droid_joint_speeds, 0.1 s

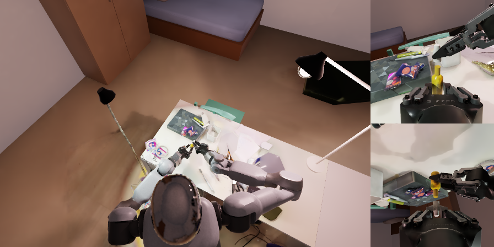R joints -25 28 -48 119 -102 4 -32, 509 -123 136, 78 39 -49, -36 92 17, 15. L joints 56 -71 12 -97 -10 30 5, 517 -110 66, 65 -62 -45, -74 -65 -17, 24. Camera -102 -25 1352, 53 -4 -84, -10 -99 -2

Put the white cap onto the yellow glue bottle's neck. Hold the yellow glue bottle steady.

[-0.03, 0.04, -0.02, -0.07, -0.03, -0.03, 0.03, 1.00, 0.00, 0.00, 0.01, 0.00, 0.00, 0.00, 0.00, 1.00]
